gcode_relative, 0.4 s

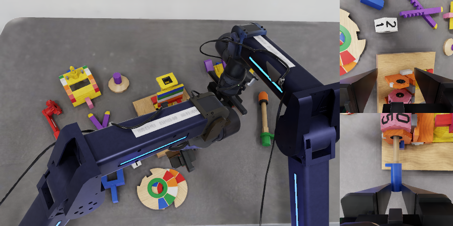R 392 -149 66, -22 17 -96, 89 43 -13, 18. L 285 3 92, 32 40 -86, 79 39 47, 61. Camera 8 -2 700, 51 -2 -86, 0 -100 2

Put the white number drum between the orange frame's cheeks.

T1 G91 G1 X0.0 Y0.0 Z0.0 A0.0 B0.0 C0.0 S0.0
T2 G91 G1 X-12.8 Y26.2 Z4.8 A-6.5 B13.4 C2.9 S61.6
